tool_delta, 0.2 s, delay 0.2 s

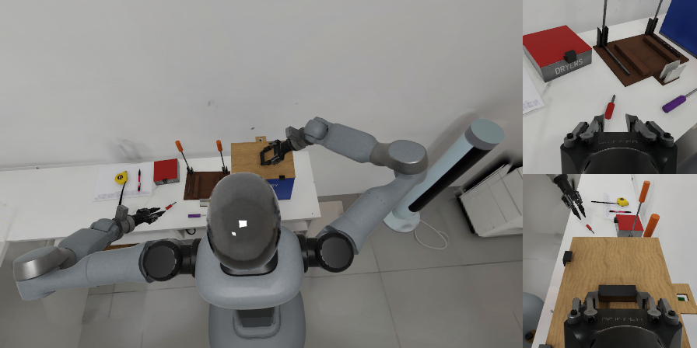R 3 1045 676, -71 70 4, -6 -12 99, 56. L -490 1266 519, 44 68 59, 86 -13 -50, 33. Camera 1323, 0 87 50, 100 0 0

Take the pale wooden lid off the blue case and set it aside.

R504518496500500500459 L502525491511504467501
